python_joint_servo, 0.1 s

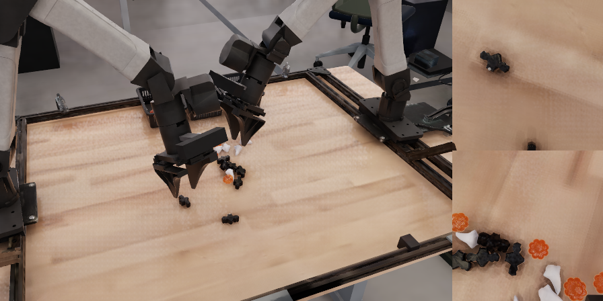R joints -6 108 61 -14 -16 -26, 52 -67 37, -17 52 -84, 95 32 0, 33. L joints -15 108 66 -36 21 60, -80 115 38, -38 -14 -91, -33 95 0, 42. Camera -727 264 595, 77 -29 -57, -35 -94 0
right.servo_j([-0.098, 1.880, 1.069, -0.248, -0.279, -0.456])
right.gripper.move(0.033)
left.servo_j([-0.255, 1.891, 1.158, -0.629, 0.362, 1.042])
left.gripper.move(0.042)

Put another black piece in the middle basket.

right.servo_j([-0.095, 1.878, 1.064, -0.242, -0.272, -0.459])
right.gripper.move(0.035)
left.servo_j([-0.255, 1.891, 1.153, -0.630, 0.365, 1.042])
